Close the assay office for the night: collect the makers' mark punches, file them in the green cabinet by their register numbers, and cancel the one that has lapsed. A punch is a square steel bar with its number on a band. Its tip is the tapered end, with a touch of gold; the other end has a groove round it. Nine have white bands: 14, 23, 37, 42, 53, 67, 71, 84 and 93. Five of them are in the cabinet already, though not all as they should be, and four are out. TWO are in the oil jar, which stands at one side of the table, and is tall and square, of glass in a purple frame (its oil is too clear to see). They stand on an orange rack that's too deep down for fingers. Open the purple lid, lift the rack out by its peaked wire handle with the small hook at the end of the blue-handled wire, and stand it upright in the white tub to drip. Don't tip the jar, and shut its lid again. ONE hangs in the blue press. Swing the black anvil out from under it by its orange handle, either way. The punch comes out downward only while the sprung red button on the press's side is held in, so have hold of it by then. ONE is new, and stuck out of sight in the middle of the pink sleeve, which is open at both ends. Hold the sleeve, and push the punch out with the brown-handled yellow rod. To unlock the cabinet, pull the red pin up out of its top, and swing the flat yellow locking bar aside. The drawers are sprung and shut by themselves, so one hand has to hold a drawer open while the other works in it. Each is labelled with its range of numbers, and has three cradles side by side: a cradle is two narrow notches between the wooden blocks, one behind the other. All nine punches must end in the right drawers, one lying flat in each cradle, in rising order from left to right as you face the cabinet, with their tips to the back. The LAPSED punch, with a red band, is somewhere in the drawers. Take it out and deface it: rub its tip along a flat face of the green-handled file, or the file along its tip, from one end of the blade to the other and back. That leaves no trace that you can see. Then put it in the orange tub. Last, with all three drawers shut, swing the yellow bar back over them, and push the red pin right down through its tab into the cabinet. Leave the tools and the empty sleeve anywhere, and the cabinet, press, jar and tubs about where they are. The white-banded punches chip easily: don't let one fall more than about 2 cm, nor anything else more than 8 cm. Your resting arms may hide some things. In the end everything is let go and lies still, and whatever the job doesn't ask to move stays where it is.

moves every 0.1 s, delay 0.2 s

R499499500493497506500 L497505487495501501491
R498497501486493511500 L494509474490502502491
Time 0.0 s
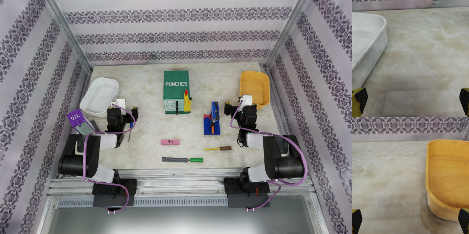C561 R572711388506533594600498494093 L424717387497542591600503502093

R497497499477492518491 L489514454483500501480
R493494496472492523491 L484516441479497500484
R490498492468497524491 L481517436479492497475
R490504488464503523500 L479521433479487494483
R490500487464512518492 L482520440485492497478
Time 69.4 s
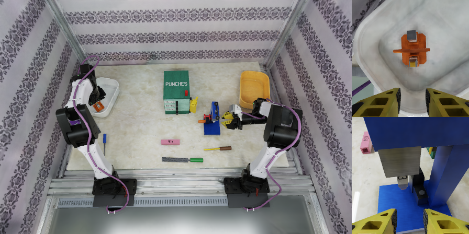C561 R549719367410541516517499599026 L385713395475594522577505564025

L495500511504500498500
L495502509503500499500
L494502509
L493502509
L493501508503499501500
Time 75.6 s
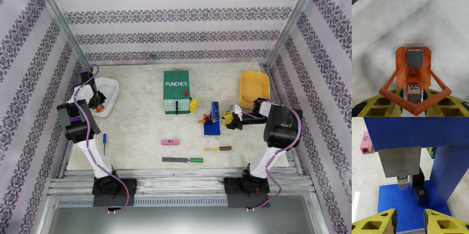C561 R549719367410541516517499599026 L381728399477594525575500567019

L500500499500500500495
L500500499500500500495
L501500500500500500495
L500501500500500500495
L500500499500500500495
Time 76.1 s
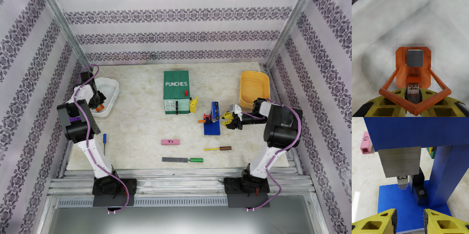C561 R549719367410541516517499599026 L381728399477594525575500567012

L500501499500500500495
L503487499500501499509
L506473499501501497500
L507467497500501497500
L506463494
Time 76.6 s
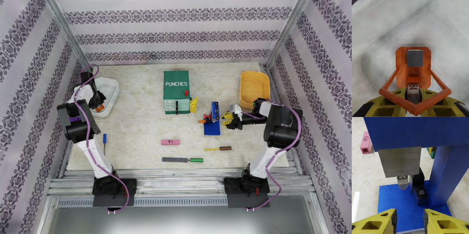C561 R549719367410541516517499599026 L381727399477594525575500566012

L505462490499501498500
L505459487498500498500
L511455485497497493500
L517453482496493487500
L531450474494484474500
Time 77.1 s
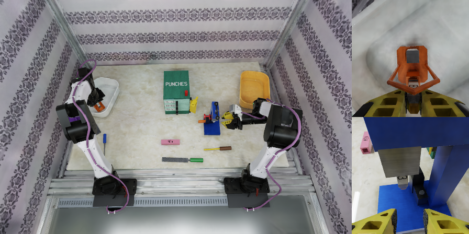C561 R549719367410541516517499599026 L382721399480595523575499566012

L544449467491475463500
L553455458484470461500
L558463451477468461500
L557488444467474478500
L552508440459482493500
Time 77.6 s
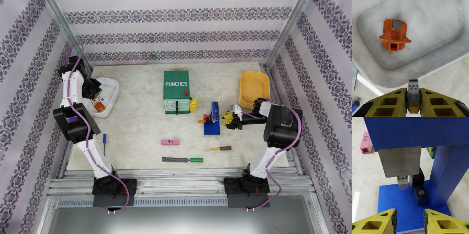C561 R549719367410541516517499599026 L390704397501597523560481578012

L551526445460502510500
L546532452465520522500
L548532458474531510500
L551532459478535494500
L551527459480533476500
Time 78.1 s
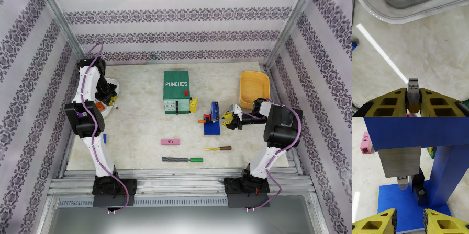C561 R549719367410541516517499599026 L414706384505599490554506584012

L554522459480531464500
L555514461486536469500
L555507462492542478500
L551502462498548490500
L544499467503550498500
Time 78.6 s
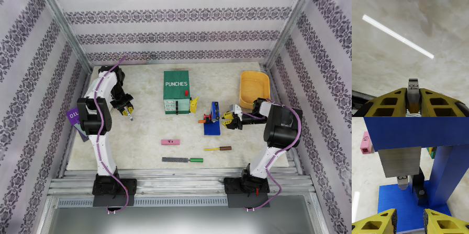C561 R549719367410541516517499599026 L432718375518593469584502555012

L532501473504544501500
L521503478505537502500
L508510485503522502500
L500516488500512502500
L495513491499505502500
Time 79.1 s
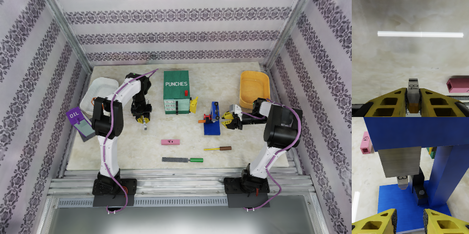C561 R549719367410541516517499599026 L451724366505593465600496504012

L494509491498502502500
L492507492497501502500
L491506493496500502500
L491504496496501502500
L493505498495501502500
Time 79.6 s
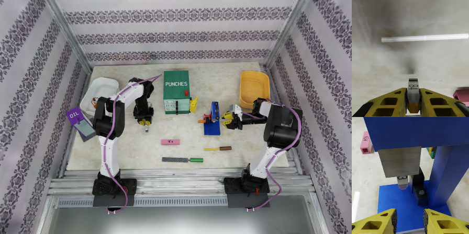C561 R549719367410541516517499599026 L452729367503595468600496499012

L492507498494501503500
L493507500495501502500
L493506501496502502500
L493509502496502502500
L493513503497502502500
